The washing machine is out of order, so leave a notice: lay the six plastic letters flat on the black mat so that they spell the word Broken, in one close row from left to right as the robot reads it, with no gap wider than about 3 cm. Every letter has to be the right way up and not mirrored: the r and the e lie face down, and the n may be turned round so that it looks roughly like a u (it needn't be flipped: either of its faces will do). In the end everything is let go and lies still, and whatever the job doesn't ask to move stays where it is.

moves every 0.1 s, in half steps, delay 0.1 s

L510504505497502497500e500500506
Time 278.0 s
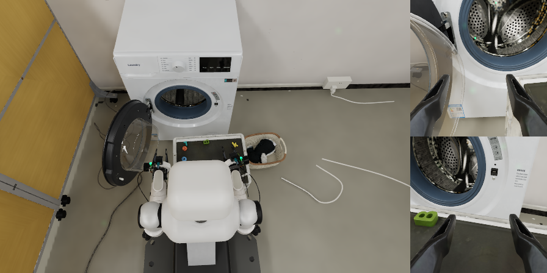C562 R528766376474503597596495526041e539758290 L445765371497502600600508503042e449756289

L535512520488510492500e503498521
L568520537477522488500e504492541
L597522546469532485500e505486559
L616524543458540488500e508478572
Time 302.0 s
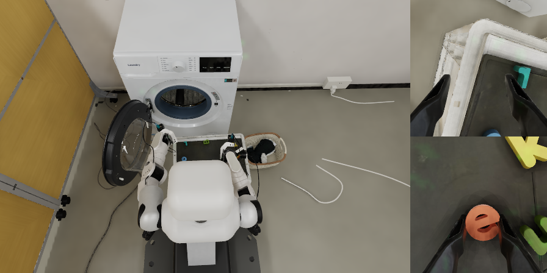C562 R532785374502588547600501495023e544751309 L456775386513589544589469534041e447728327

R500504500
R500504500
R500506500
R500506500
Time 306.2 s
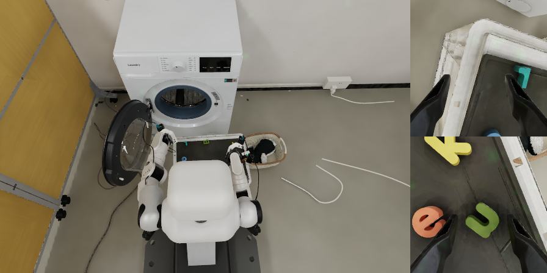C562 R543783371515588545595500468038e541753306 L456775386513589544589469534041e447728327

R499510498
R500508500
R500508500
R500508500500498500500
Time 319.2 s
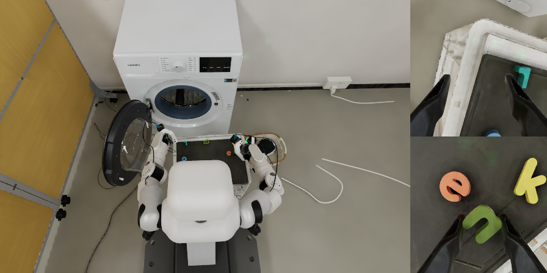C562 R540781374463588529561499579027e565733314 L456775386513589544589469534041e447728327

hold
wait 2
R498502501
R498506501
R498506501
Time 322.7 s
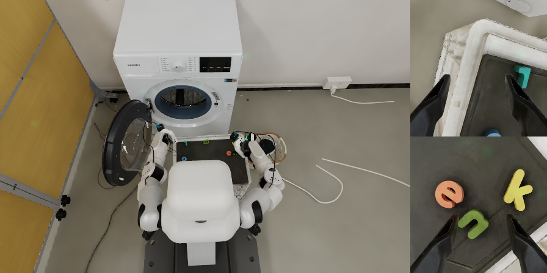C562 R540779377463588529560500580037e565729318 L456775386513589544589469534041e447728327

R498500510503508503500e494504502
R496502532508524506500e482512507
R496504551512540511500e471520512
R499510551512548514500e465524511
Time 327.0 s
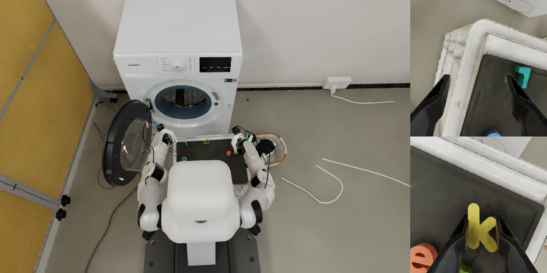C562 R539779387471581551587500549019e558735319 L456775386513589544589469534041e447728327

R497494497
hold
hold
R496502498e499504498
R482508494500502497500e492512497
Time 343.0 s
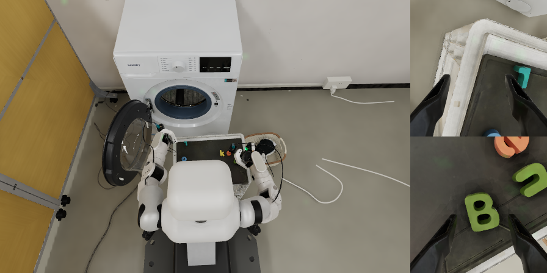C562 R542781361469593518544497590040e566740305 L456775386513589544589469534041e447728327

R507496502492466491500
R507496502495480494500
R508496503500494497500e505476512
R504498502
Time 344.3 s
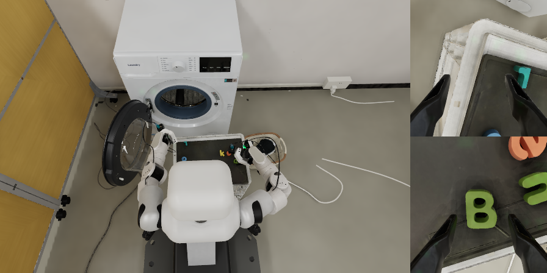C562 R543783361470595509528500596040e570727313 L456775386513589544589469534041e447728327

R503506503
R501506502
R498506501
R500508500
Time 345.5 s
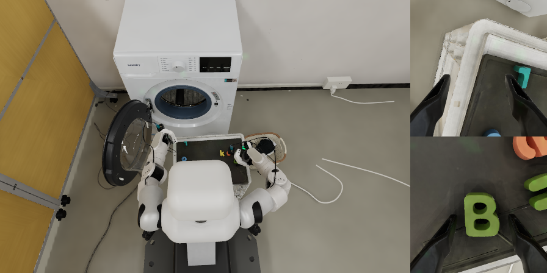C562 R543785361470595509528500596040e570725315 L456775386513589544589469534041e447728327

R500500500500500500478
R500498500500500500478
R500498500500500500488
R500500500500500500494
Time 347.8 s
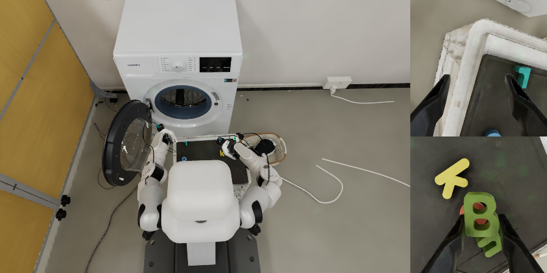C562 R530779376483593532547479586024e561729321 L456775386513589544589469534041e447728327

R445498531514538504500e445530513
R443498520509540508500e442530510
R445500510505544509500e440528507
R446502499499546511500e439524502
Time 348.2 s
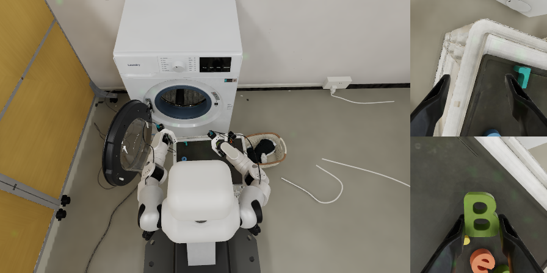C562 R520778382492589545571473565024e549735323 L456775386513589544589469534041e447728327

R444506487495544515500e441522498
R445508479493544516500e442520494
R447510472490542516500e444516493
R449512468486538517500e448512492
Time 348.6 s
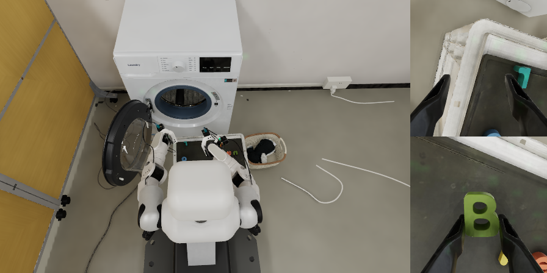C562 R509778380499590544591483537024e537739323 L456775386513589544589469534041e447728327

R453512466485534516500e453510491
R459510467485530513500e460506490
R466508469486524512500e469504492
R475506477491516508500e478504493
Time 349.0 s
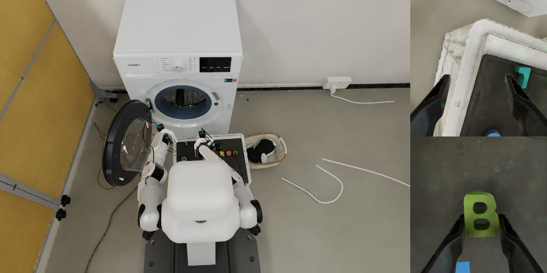C562 R500780373499594534599496514024e528741321 L456775386513589544589469534041e447728327

R486504486494510505500e488502495
R494504492e495502497
R497502497
hold
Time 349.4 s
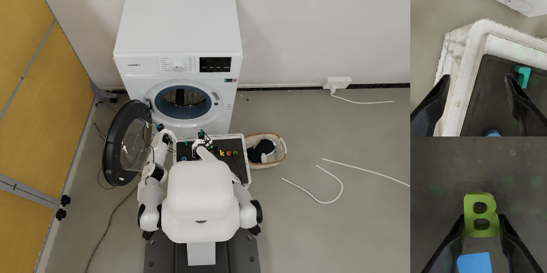C562 R497781371498595531600500508024e526741320 L456775386513589544589469534041e447728327

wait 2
R499504498
R499508498
R500510500
R500508500
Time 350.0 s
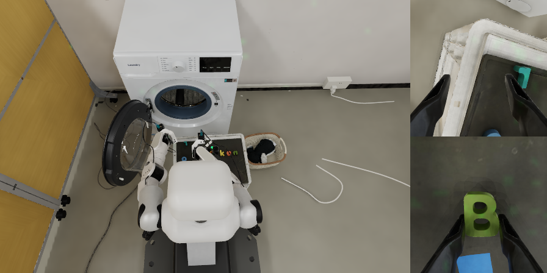C562 R497782371498595531600500508024e525742320 L456775386513589544589469534041e447728327

R499508498
R499508498
R500508497
R500508500
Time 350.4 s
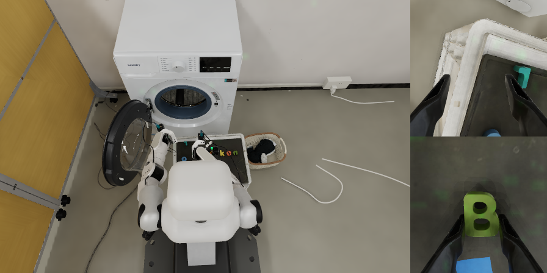C562 R497783371498595531600500508024e525742320 L456775386513589544589469534041e447728327

R500510500
R499508498
R499508498
R500506500
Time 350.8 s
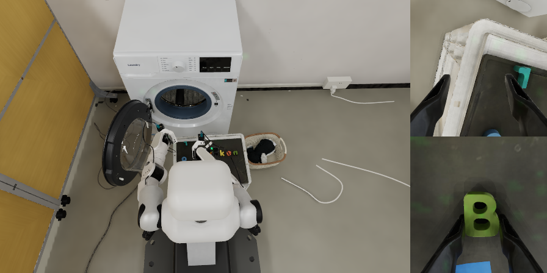C562 R497785371498595531600500508024e524742320 L456775386513589544589469534041e447728327

R499502498
hold
hold
R500500500500500500515
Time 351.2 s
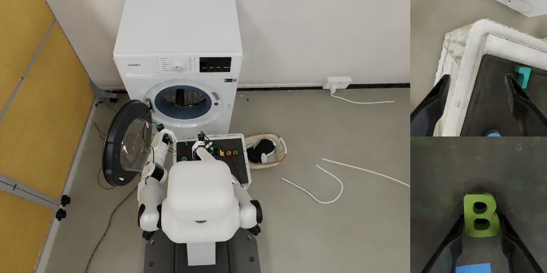C562 R497785371498595531600500508024e524742319 L456775386513589544589469534041e447728327

R500500500500500500515
R500500500500500500510
hold
hold
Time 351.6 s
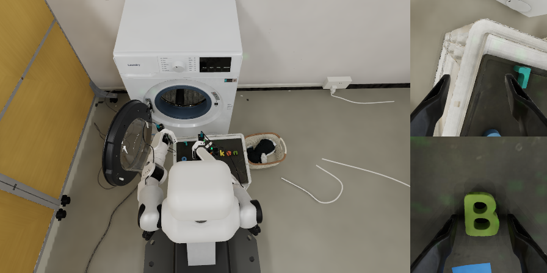C562 R497785371498595531600500508038e524742319 L456775386513589544589469534041e447728327

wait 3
R500498500
R500486500
R500478500
R491470502
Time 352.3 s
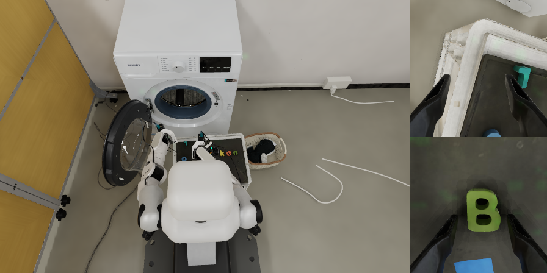C562 R497784370497595530600500508038e524742320 L456775386513589544589469534041e447728327

R482466500
R486478499
R496492501
hold
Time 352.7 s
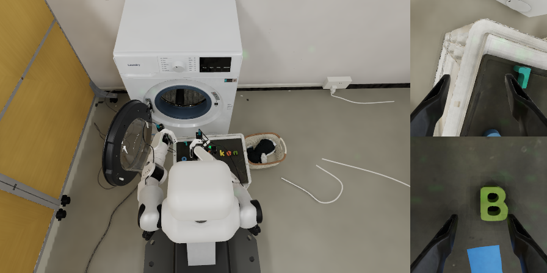C562 R494779370498595531600500508038e524741321 L456775386513589544589469534041e447729327

hold
Le500500500
L503502497502504499500e496506495
L506502495503508497500e489514491
L505504490505510496500e484518487
L504504489506512495500e479522481
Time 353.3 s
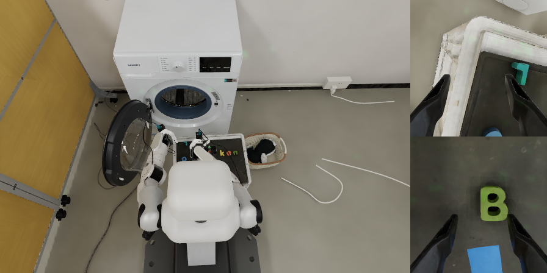C562 R494779370498595531600500508038e524741321 L457775386516588546590468530041e446731326

L501502486507514496500e476526478
L499496483509514498500e472528474
L493492480512514498500e470530468
L488488476514514501500e469530463
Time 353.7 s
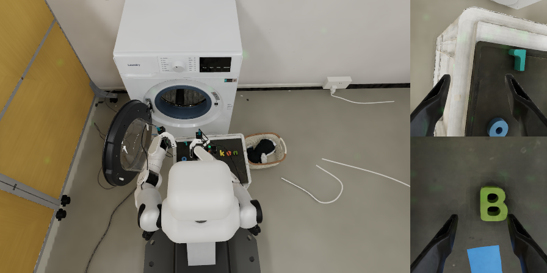C562 R494779370498595531600500508038e524741321 L457774383523584549592464518041e440736321

L484486475514512504500e469526463
L481482474515512505500e470522462
L479478473516512507500e472520461
L479478473516510510500e473516462
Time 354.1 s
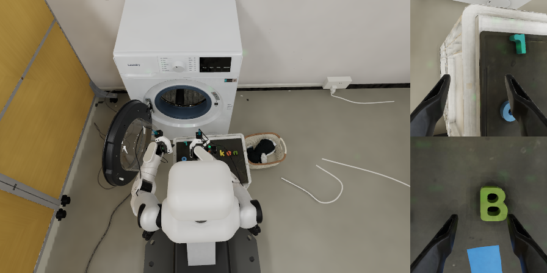C562 R494779370498595531600500508038e524741321 L454770378526579556594466505041e434741313

L479478473515508511500e477512464
L482480473512508511500e481510469
L486482478511506509500e484506475
L489486483508504506500e489504481
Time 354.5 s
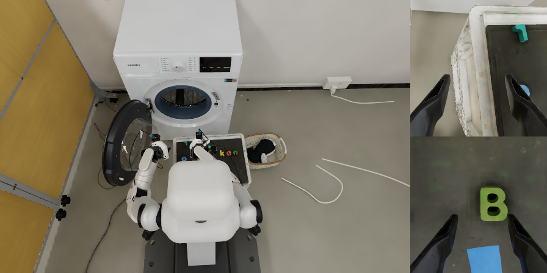C562 R494779370498595531600500508038e524741321 L451765372524574563596473495041e430744307

L492492491e494502490
L496498495e497500497
hold
hold
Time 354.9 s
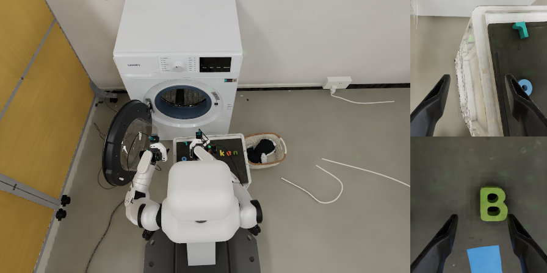C562 R494779370498595531600500508038e524741321 L449764371523573564597475493041e428744304

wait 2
R498500501502496499500e500500500
R492498509507484496500e503498503
R482498516515468495500e505496506
R473498518517454496500e508494506
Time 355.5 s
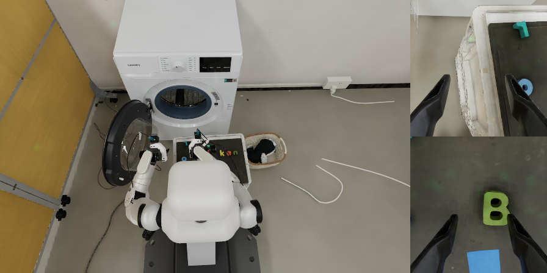C562 R493778371496594534599498517038e524740321 L449764370523573564597475493041e428744304

R463498516519444497500e511494509
R452500509520438502500e513492510
R446504499518434506500e513492510
R447508487513436510500e513492510
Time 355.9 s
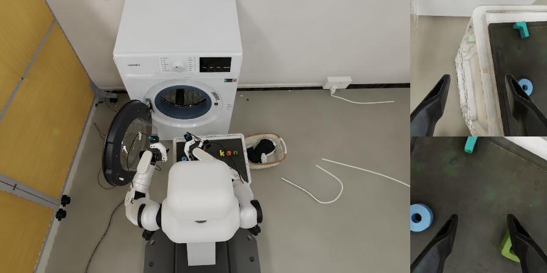C562 R484778374478588542582493556038e527739323 L449764370523573564597475493041e428744304

R452510478508442512500e513490510
R460510471503450513500e512490508
R470510471499460514500e511492507
R479508476496470511500e508494503
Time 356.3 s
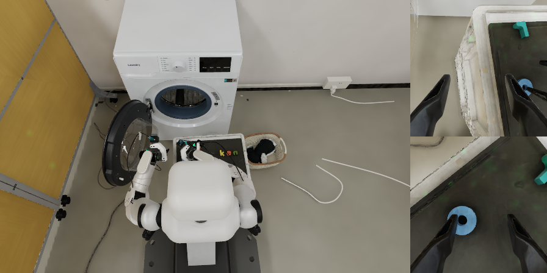C562 R474780369454583532553497584038e529737325 L449764370523573564597475493041e428744304

R490504485498484507500e505498503
R496502493500494503500e503500500
hold
hold
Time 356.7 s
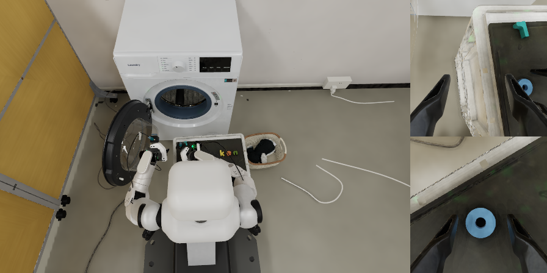C562 R472781366447581526544500590038e530736325 L449764370523573564597475493041e428744304

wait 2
R499504498
R502506499
R500508497
R500508497
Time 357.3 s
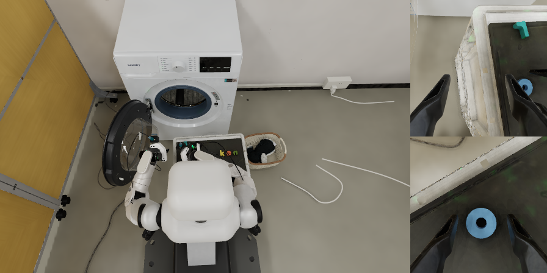C562 R472782366447581526544500590038e530736325 L449764370523573564597475493041e428744304

R500510497
R500510497
R499510498
R499508498
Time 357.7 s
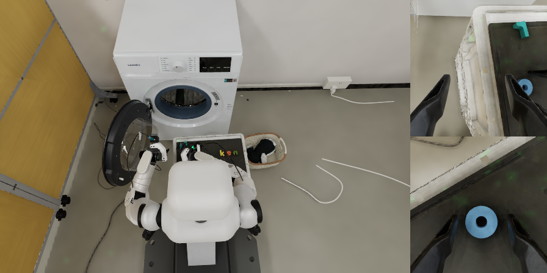C562 R472783366447581526544500590038e530737325 L449764370523573564597475493041e428744304

R500508497
R502510499
R500510497
R500506497
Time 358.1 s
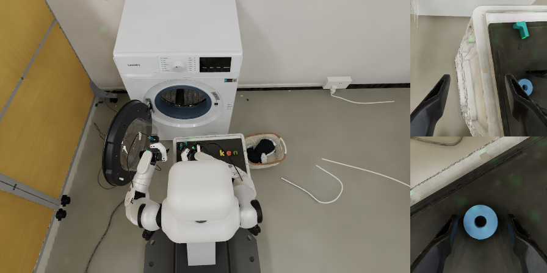C562 R472785366447581526544500590038e529737324 L449764370523573564597475493041e428744304

R499504498
hold
hold
hold
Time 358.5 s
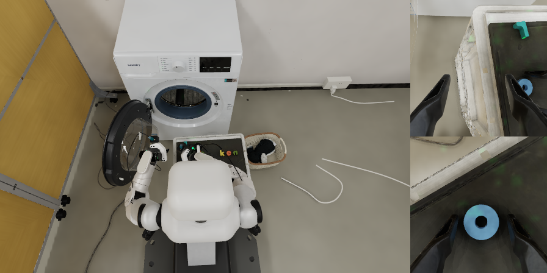C562 R472785366447581526544500590038e529737324 L449764370523573564597475493041e428744304

hold
R499500498500500500481
R500500500500500500481
R500500500500500500490
R500500500500500500494
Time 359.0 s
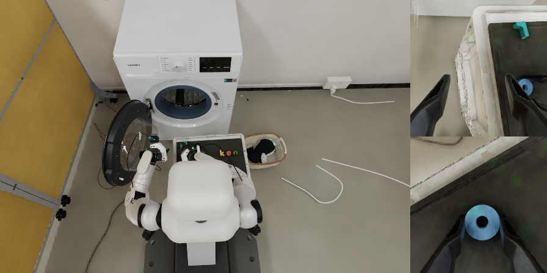C562 R472785366447581526544500590026e529737324 L449764370523573564597475493041e428744304

R500500500500500500494
R500500500500500500494
R500488500500500500504
R500476500
R512468505
R521466506
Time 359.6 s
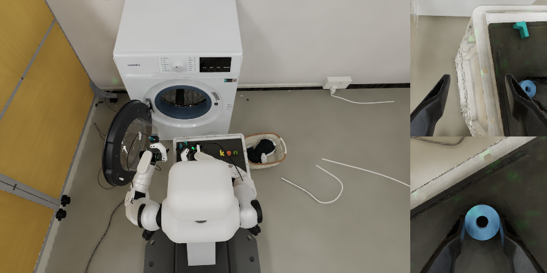C562 R472783365447581525544500590026e530737325 L449764370523573564597475493041e428744304

R515478505
R504492505
R500496503
R501496502
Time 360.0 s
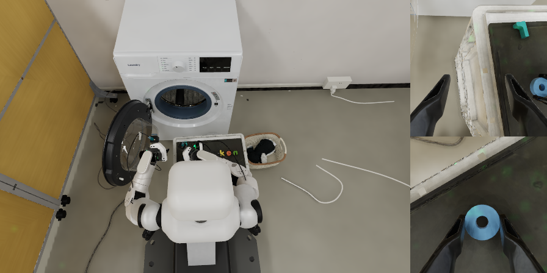C562 R475779366447581526544500590026e534736326 L449764370523573564597475493041e428744304

hold
hold
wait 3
R515502505e510502499
R555508519497502503500e537506494
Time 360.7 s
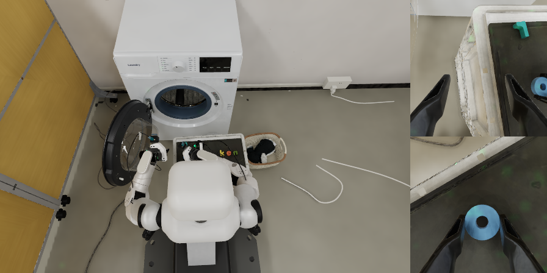C562 R475779366447581526544500590026e536736325 L449764370523573564597475493041e428744304

R604516530e566510485
R641516533e586508477
R652510521e588502470
R634504509503500497500e576496469
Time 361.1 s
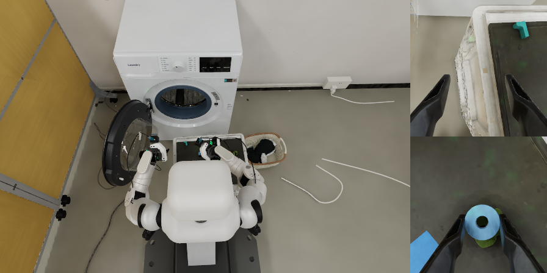C562 R498781372446581525544502590026e547737323 L449764370523573564597475493041e428744304

R586502503e547496478
R533502498e518498490
R506502498
hold
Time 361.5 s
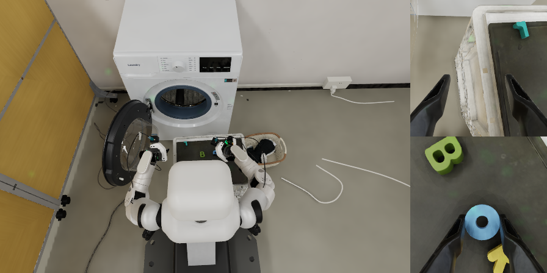C562 R513781373447581526544500590026e557736319 L449764370523573564597475493041e428744304

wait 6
R500504500
R500506500
R499508498
R497508500
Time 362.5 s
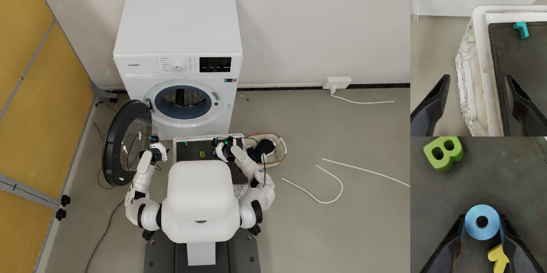C562 R513782373447581526544500590026e557736319 L449764370523573564597475493041e428744304

R497508500
R500508500
R500508500
R497508500
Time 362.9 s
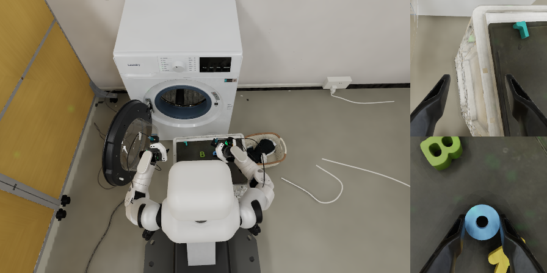C562 R513783373447581526544500590026e556737319 L449764370523573564597475493041e428744304

R497508500
R499508498
R500506500e500492506
R500504500e501490507
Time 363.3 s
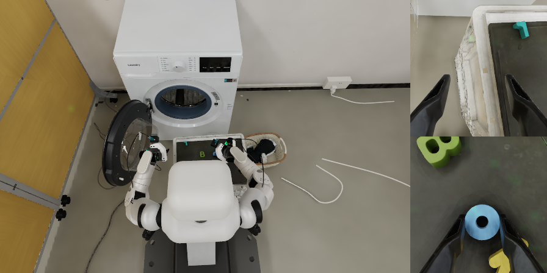C562 R513785372447581526544500590025e555737319 L449764370523573564597475493041e428744304

hold
hold
hold
R501500502502502499514
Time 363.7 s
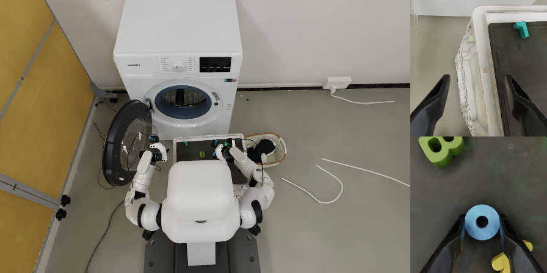C562 R513785372447581525543500590025e556736320 L449764370523573564597475493041e428744304

R500500503502500499510
R497498500500498500505
R497496500
R497486500
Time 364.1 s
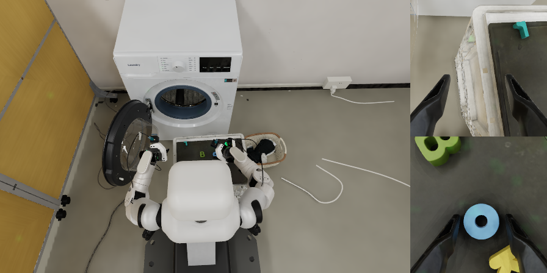C562 R513785373447581526544500590035e556736320 L449764370523573564597475493041e428744304

R501476502
R511470501
R521466500
R514480501
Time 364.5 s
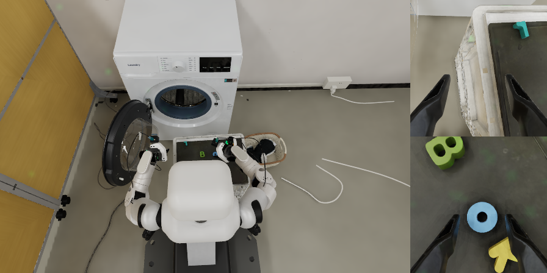C562 R515780372447581526544500590035e558735319 L449764370523573564597475493041e428744304

R501494502
hold
hold
L501502504e503500503
L505510512503496500500e509502508
